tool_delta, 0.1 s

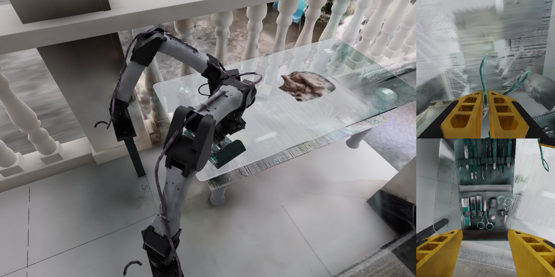R 57 689 603, -17 97 19, 79 1 61, 61. L 57 778 811, 17 99 3, 31 -3 -95, 5. Camera 791, 0 76 65, 100 0 0

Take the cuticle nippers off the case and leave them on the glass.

R500500500500500500499 L500500500500500500495
